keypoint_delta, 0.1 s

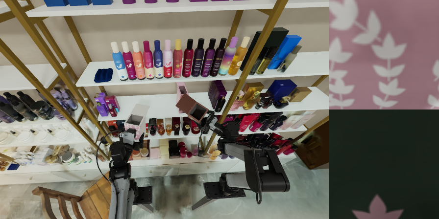R 180 578 466, -78 -17 61, 59 -53 61, 77. L -175 641 390, 21 18 96, 97 4 -22, 83. Camera 735, -1 75 66, 100 2 0

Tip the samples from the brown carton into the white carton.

R499506502503496497483512488 L503499499504483494535482501
